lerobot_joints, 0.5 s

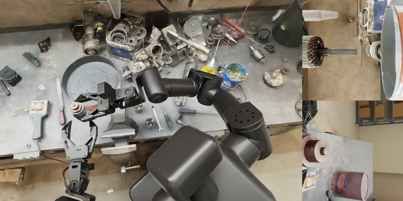R joints -46 -27 47 -119 -60 45 -12, 500 139 268, 54 79 -28, 83 -56 0, 52. L joints -53 81 -92 -128 -125 29 -22, 468 146 241, 83 -56 0, 56 83 0, 75. Camera 109 74 1001, 28 -25 -93, -65 -76 1
{"right_j1.pos": -46.3, "right_j2.pos": -27.0, "right_j3.pos": 46.9, "right_j4.pos": -118.6, "right_j5.pos": -59.8, "right_j6.pos": 44.7, "right_j7.pos": -12.1, "right_grip.pos": 55, "left_j1.pos": -52.7, "left_j2.pos": 81.4, "left_j3.pos": -91.9, "left_j4.pos": -127.7, "left_j5.pos": -124.8, "left_j6.pos": 28.5, "left_j7.pos": -22.2, "left_grip.pos": 79}

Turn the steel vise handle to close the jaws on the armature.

{"right_j1.pos": -46.5, "right_j2.pos": -27.4, "right_j3.pos": 45.4, "right_j4.pos": -120.9, "right_j5.pos": -62.1, "right_j6.pos": 46.5, "right_j7.pos": -13.8, "right_grip.pos": 11, "left_j1.pos": -50.1, "left_j2.pos": 85.4, "left_j3.pos": -93.9, "left_j4.pos": -129.5, "left_j5.pos": -121.3, "left_j6.pos": 33.5, "left_j7.pos": -18.5, "left_grip.pos": 80}
